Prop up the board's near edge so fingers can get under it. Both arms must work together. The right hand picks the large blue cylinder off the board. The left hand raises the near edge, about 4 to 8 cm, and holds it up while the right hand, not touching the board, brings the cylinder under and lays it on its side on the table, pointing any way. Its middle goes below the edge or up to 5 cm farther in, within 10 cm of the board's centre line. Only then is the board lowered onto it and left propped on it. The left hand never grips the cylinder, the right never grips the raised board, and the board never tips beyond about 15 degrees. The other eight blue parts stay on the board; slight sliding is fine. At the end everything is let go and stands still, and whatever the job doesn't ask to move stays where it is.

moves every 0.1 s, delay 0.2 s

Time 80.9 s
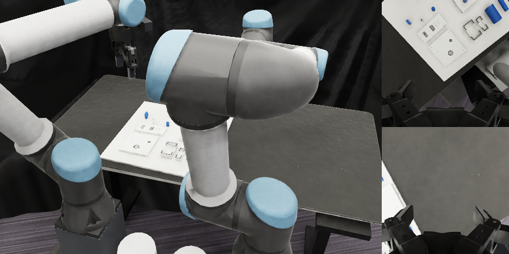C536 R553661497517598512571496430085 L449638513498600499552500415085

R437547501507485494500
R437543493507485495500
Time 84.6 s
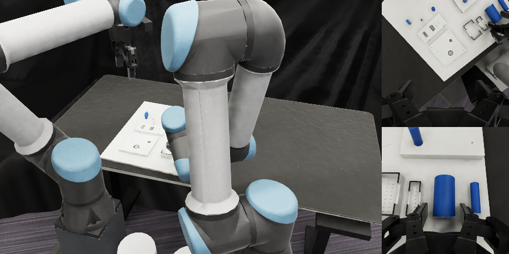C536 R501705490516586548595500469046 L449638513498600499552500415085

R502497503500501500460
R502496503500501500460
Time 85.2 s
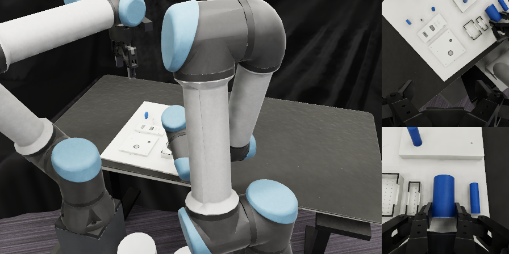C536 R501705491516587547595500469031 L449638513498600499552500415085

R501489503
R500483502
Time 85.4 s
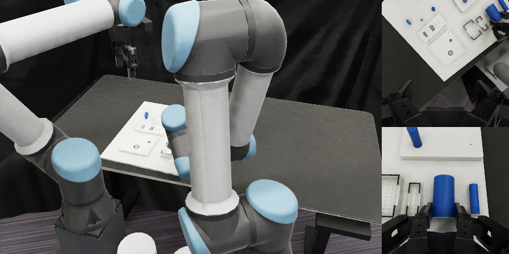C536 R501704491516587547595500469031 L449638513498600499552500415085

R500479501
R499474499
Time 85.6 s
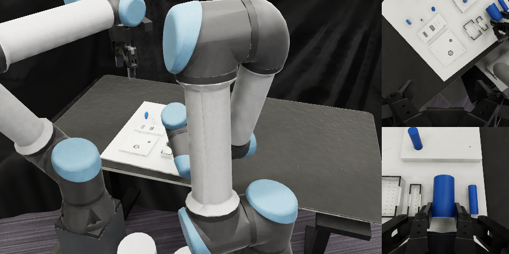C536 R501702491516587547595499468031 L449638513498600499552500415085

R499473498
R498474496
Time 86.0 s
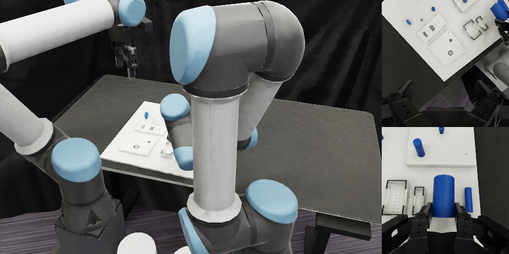C536 R501695489516587547595499468031 L449638513498600499552500415085

R497483497
R498491499
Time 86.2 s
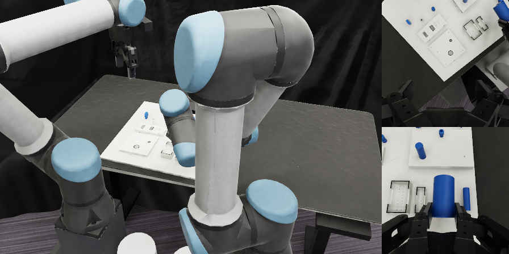C536 R501691488516587547595499468031 L449638513498600499552500415085

R499494501
R500498502
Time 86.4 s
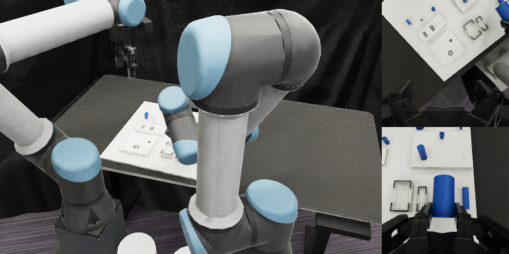C536 R500689487516587547595499468031 L449638513498600499552500415085

R500498502
R500498502
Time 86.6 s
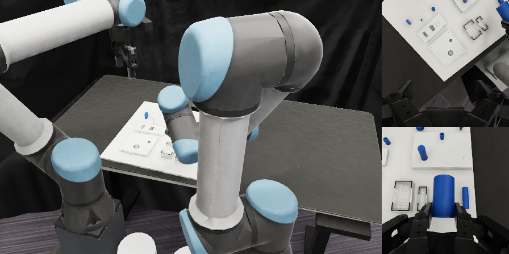C536 R500688487516586548595500468031 L449638513498600499552500415085

R500498502
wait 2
R493503497
R474512486499500501490
R451524471
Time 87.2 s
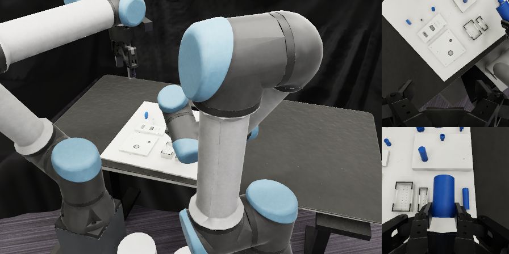C536 R500688487516586548595500468031 L449638513498600499552500415085

R435533457
R434536448
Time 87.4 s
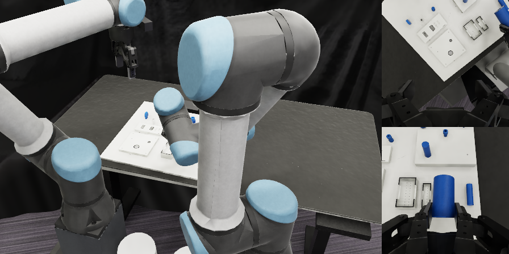C536 R495690485516587547595500468031 L449638513498600499552500415085

R443533449501499499490
R463523462
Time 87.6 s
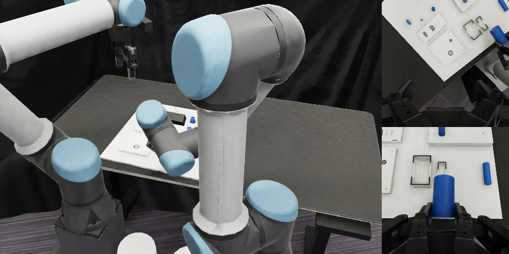C536 R483696477516587547595500468031 L449638513498600499552500415085

R482512481
R496503495
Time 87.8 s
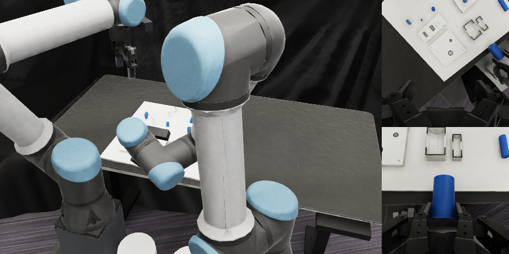C536 R474702468516586548595500469031 L449638513498600499552500415085

hold
hold
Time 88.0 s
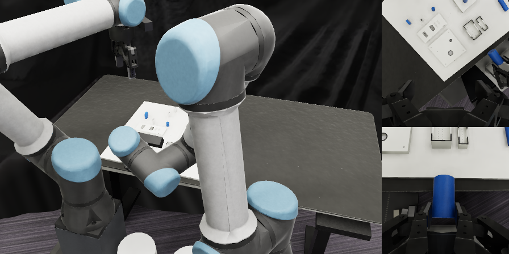C536 R471703465516586548595500469031 L449638513498600499552500415085

hold
L503504501500502500500
L513516504500506500500
L527534507500513500500
L540552508500520500500
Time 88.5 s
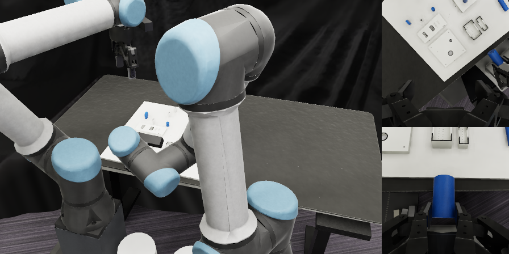C536 R471703465516586548595500469031 L449639513498600499551500414085

L547565505500526499500
L549574499500529499500
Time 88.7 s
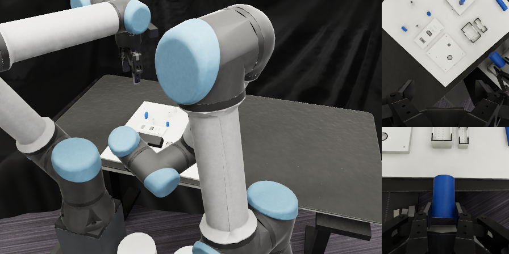C536 R471703465516586548595500469031 L455645514498600499543500410085

L548578491500531499500
L543579484500531500500
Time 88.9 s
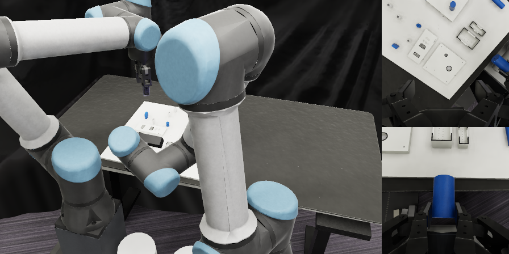C536 R471703465516586548595500469031 L463657515499600500528500404085

L535574478500531500500
L526567475500528500500
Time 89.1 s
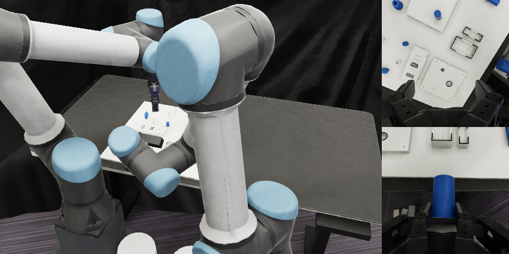C536 R471703465516586548595500469031 L471671513499600500509500400085

L518555475500525499500
L511541479500519499500
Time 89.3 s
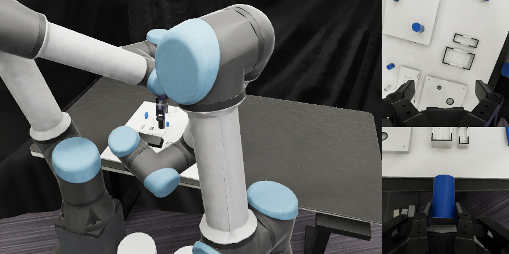C536 R471703465516586548595500469031 L477685509499600500490500401085

L506525486500512500500
L503511494500505500500
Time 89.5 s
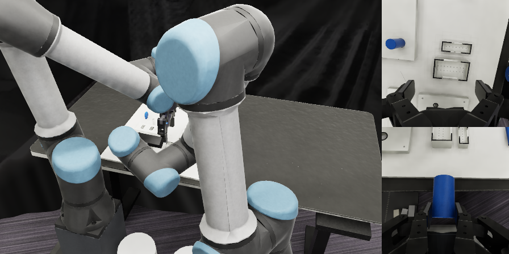C536 R471703465516586548595500469031 L480694505500600500475500403085

L502503499
hold
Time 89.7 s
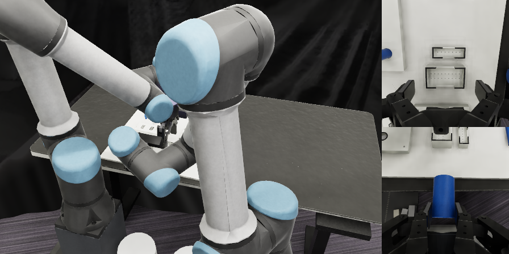C536 R471703465516586548595500469031 L481698503500600500469500405085

hold
hold
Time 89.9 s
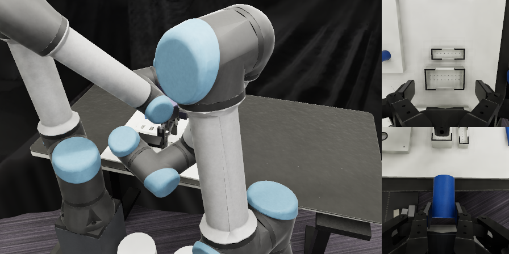C536 R471703465516586548595500469031 L482699503500600500468500405085

L500505500
L499509500
L499514500501500500500
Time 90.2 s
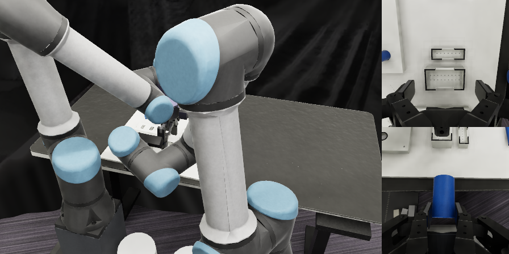C536 R471703465516586548595500469031 L482699503500600500468500405085

L499515501
L499512501501499500500
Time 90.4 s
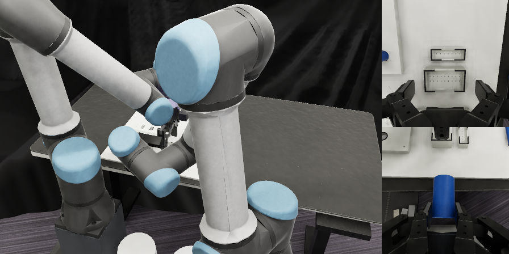C536 R471703465516586548595500469031 L481701503500600500468500405085

L499511500
L499512500
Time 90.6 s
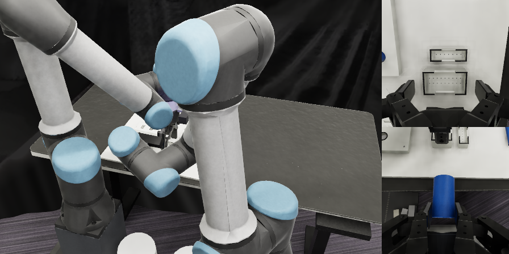C536 R471703465516586548595500469031 L481703503500600501468501405085

L499514500
L499513500
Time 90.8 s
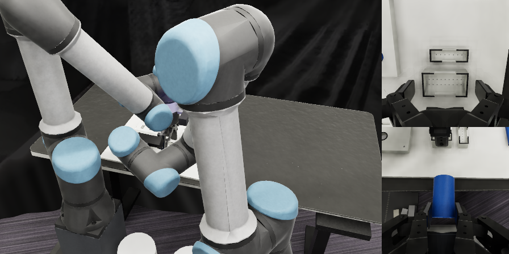C536 R471703465516586548595500469031 L481705503500600501469501405085

L499506500
L500500500
